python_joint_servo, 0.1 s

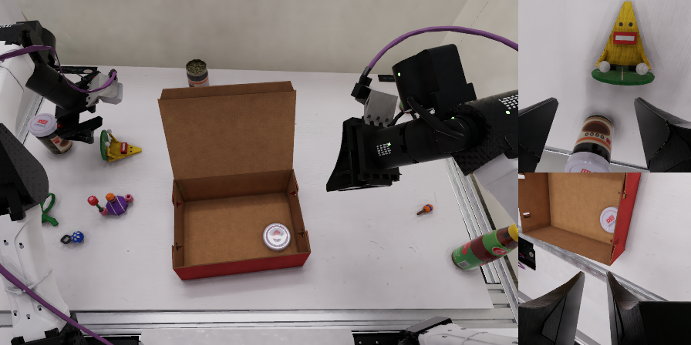R joints 18 79 85 -67 -22 15, 252 -147 243, 31 49 -82, 22 -87 -44, 24. L joints 11 139 137 -83 23 93, 488 369 93, 15 -37 -92, -98 -15 -11, 86. Camera -1 5 702, 51 -4 -86, -2 -100 4
right.servo_j([0.310, 1.378, 1.488, -1.177, -0.391, 0.263])
right.gripper.move(0.024)
left.servo_j([0.194, 2.433, 2.390, -1.441, 0.409, 1.625])
left.gripper.move(0.086)

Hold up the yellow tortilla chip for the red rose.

right.servo_j([0.296, 1.348, 1.495, -1.158, -0.394, 0.282])
left.servo_j([0.199, 2.466, 2.424, -1.558, 0.397, 1.680])
left.gripper.move(0.087)
